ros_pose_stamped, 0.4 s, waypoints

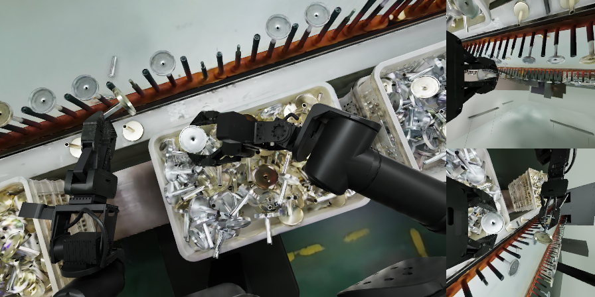R 318 -68 192, 32 75 -58, 92 -39 0, 64. L 400 80 290, 93 -30 -21, 24 7 97, 13. Camera 200 -118 827, 11 -3 -99, -31 -95 -1
right_pose: {position: {x: 0.3177, y: -0.0677, z: 0.1916}, orientation: {x: -0.739, y: -0.492, z: -0.384, w: 0.255}}
right_gripper: {position: 0.0642}
left_pose: {position: {x: 0.3999, y: 0.0805, z: 0.2896}, orientation: {x: 0.595, y: 0.502, z: 0.333, w: 0.532}}
left_gripper: {position: 0.0127}

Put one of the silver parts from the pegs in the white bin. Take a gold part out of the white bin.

right_pose: {position: {x: 0.3153, y: -0.0676, z: 0.1893}, orientation: {x: -0.737, y: -0.496, z: -0.381, w: 0.257}}
right_gripper: {position: 0.0501}
left_pose: {position: {x: 0.4005, y: 0.0784, z: 0.2923}, orientation: {x: 0.593, y: 0.502, z: 0.332, w: 0.534}}
left_gripper: {position: 0.0000}
